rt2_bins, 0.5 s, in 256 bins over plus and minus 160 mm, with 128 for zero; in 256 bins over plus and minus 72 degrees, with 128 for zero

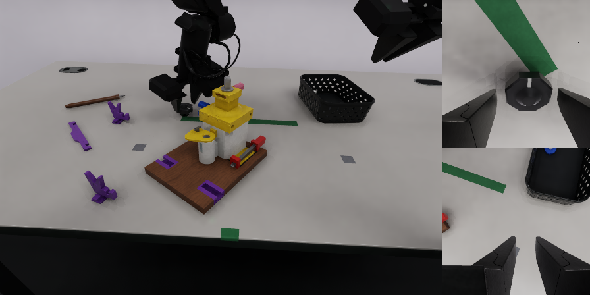R 301 -255 194, 41 14 -90, 33 -94 0, 21. L 429 102 32, 16 21 -96, -81 59 0, 58. Camera -110 -2 301, 80 2 -60, 4 -100 2

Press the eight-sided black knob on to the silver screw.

0 128 128 128 128 128 128 191 130 130 121 128 128 128 70
